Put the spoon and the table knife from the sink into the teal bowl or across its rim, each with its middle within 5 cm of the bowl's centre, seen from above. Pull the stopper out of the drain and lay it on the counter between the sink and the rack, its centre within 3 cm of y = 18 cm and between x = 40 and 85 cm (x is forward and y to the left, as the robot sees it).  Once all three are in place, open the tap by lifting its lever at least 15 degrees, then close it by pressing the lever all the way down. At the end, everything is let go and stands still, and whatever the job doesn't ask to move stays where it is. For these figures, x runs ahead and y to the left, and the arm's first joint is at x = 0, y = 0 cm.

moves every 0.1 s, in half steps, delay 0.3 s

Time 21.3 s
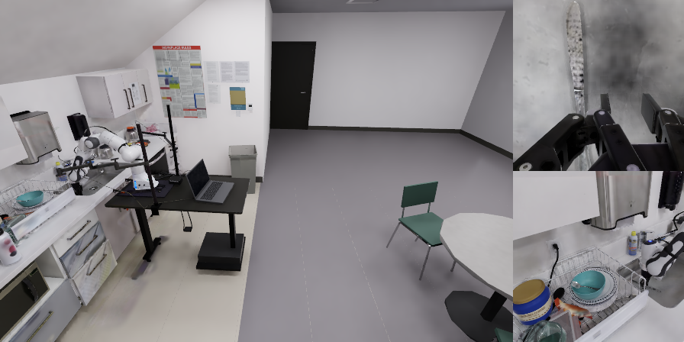C527 R064832771501600502521502402038e148686767

R485510497496492501500
R490506490497494500500
R492504493497494500500
R494504499498494501500
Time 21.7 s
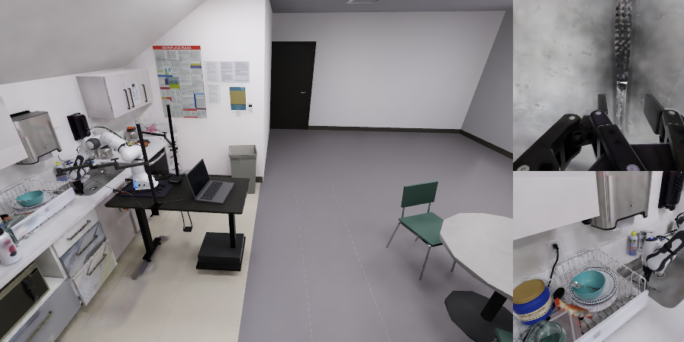C527 R060834778501600501522501402042e147690772

R496504501
R498504501
hold
hold
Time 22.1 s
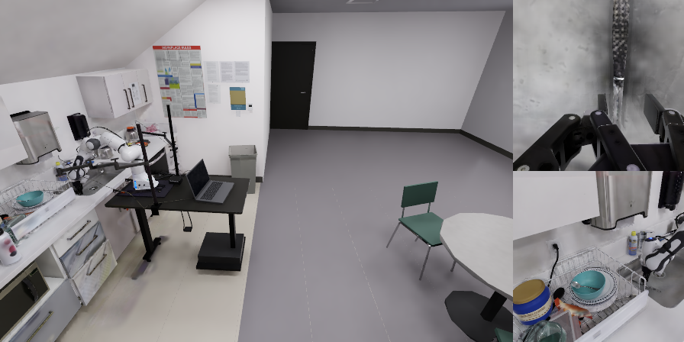C527 R060834777501600501524501403042e147691772

hold
hold
hold
hold
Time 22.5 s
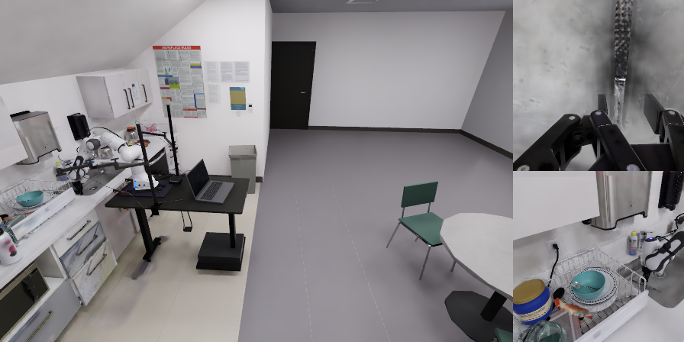C527 R060834777501600500525500403042e147691772

hold
R497504500
R494510499
R494512499
R493516501500500500494
R492518499500500500494
R492516499
R493518501
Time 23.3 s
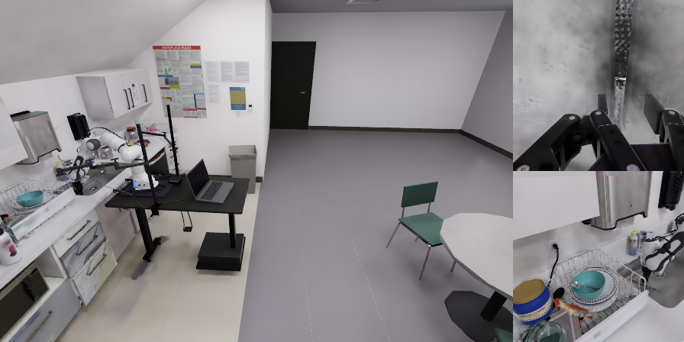C527 R059835777500600500525500403038e147692772

R494518499
R496516501
R497516500
R497518500
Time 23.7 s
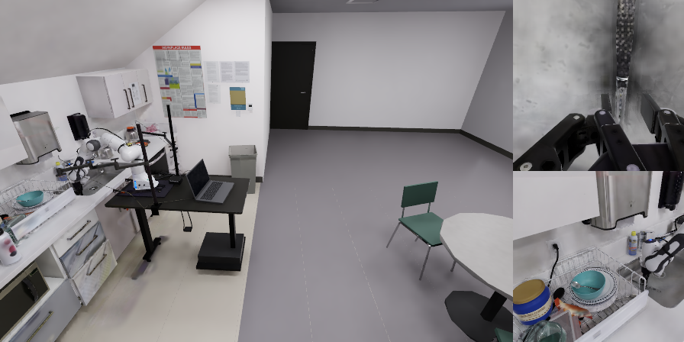C527 R059837777500600500525500403036e146694772

R497516500
R496514501
R494514499
R494514499
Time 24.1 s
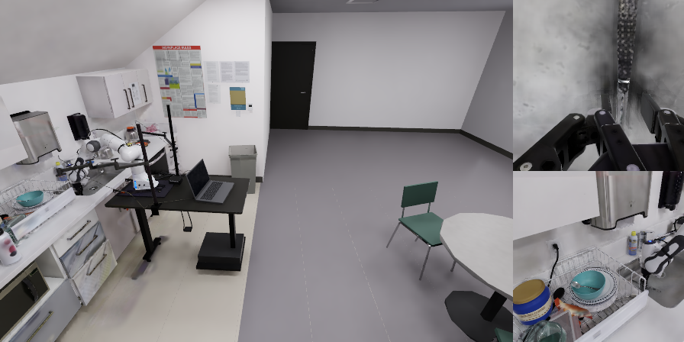C527 R059840777501600500525500403036e146696772

R496516501
R497516500
R497518500
R499522498
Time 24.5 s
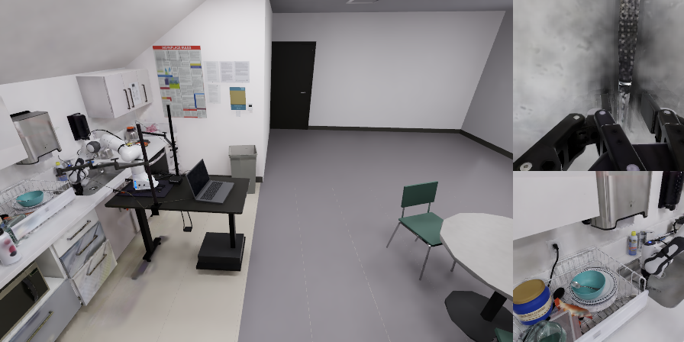C527 R058841777501600500525500403036e146697772

R499526498
R500500500
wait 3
R500504500
R500508500
R500508500500500500464
R500508500500500500464
R501508502500500500467
R501508502500500500477
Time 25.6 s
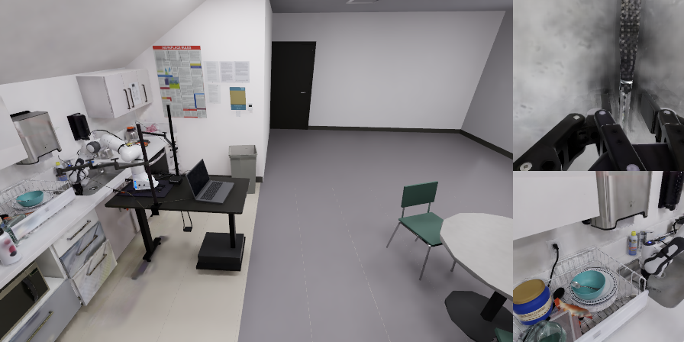C527 R058841777500600500525500403033e146698773

R502508503500500500487
R502508503500500500488
R502508503500500500488
R502508503
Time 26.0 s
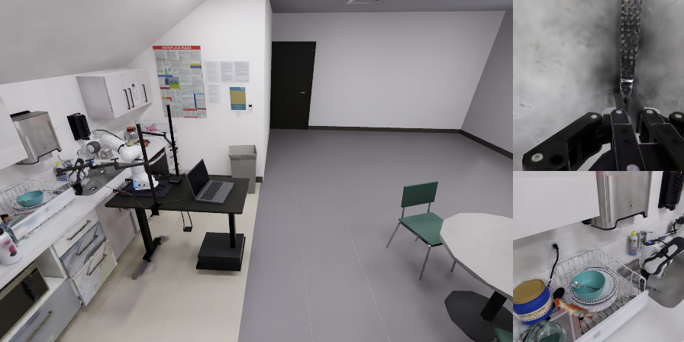C527 R057840777500600500525500403011e146695772

R502508503
R501508502
R501508502
R501508502
R501508502
R501508502
R503508500
R503508500
R503508500
R503508500
R503508500
R503476500
R504446499
R507398487497506500490
R513350474494510499490
R522312454490518500490
R541296436486524498490
R560296427483528495490
R570302424483530495490
R576308425483530495490
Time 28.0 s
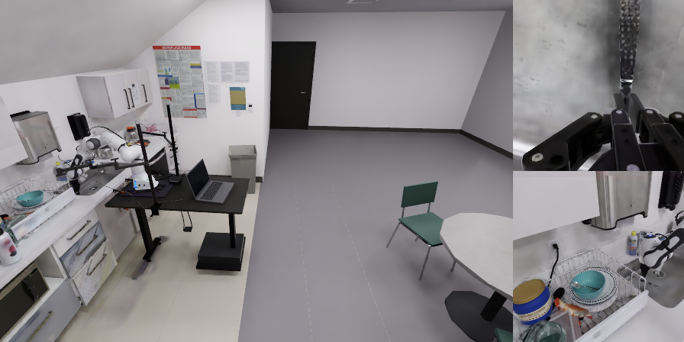C527 R054820772496600495519496402011e150683772

R577312426483530495490
R578316428483532495490
R576316429483532495490
R579322422483532495490
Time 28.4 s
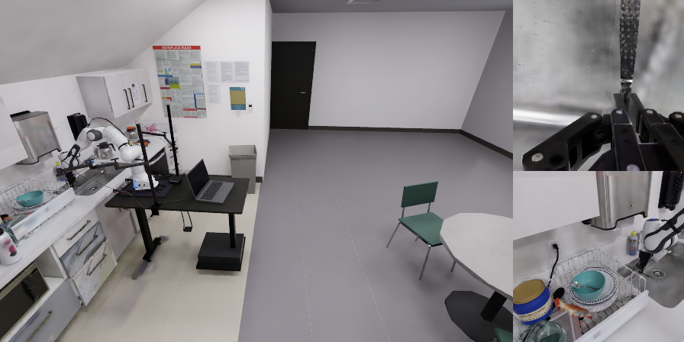C527 R056795761493599487506487401011e159664770

R579328417483532495490
R583340406485532494490
R586350396485532494490
R590364385485532494490
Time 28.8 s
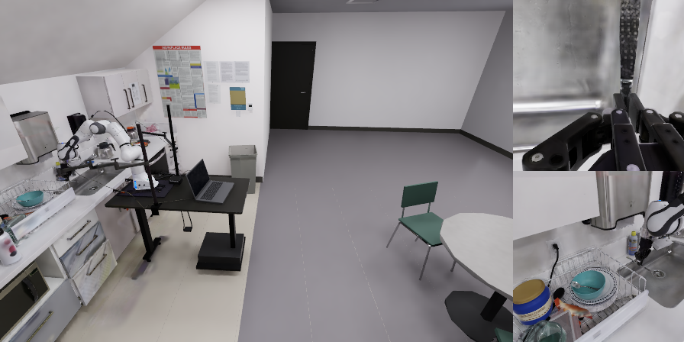C527 R060774751490597479494479402011e170652768

R591374377485532497490
R585390366485532497490
R577404359485534497490
R547432353483536498490
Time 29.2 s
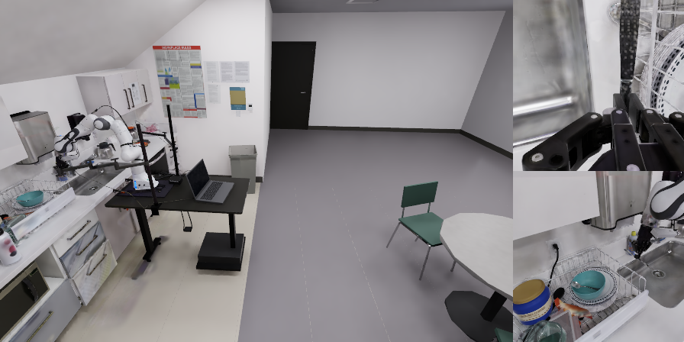C527 R066752731485595471480469407011e183641763

R516458350482538499490
R476496361482538499490
R444526371482538499490
R415548383482534499490
